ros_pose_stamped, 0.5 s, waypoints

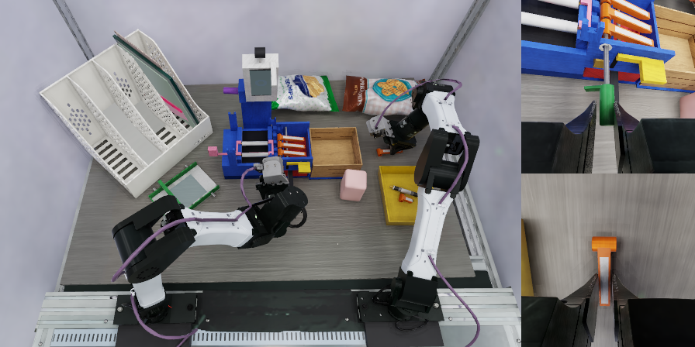R 470 -377 17, -2 41 -91, 100 8 1, 12. L 308 -21 109, 94 -9 -34, 0 -96 27, 15. Camera -140 21 964, 49 2 -87, -1 -100 -2
right_pose: {position: {x: 0.4695, y: -0.3765, z: 0.0170}, orientation: {x: -0.663, y: -0.719, z: -0.147, w: 0.149}}
right_gripper: {position: 0.0116}
left_pose: {position: {x: 0.3076, y: -0.0210, z: 0.1087}, orientation: {x: 0.814, y: 0.079, z: 0.565, w: 0.111}}
left_gripper: {position: 0.0152}

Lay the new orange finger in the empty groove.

right_pose: {position: {x: 0.4689, y: -0.3785, z: 0.0585}, orientation: {x: -0.663, y: -0.720, z: -0.146, w: 0.144}}
right_gripper: {position: 0.0000}
left_pose: {position: {x: 0.3073, y: -0.0209, z: 0.1085}, orientation: {x: 0.814, y: 0.078, z: 0.564, w: 0.110}}
left_gripper: {position: 0.0000}
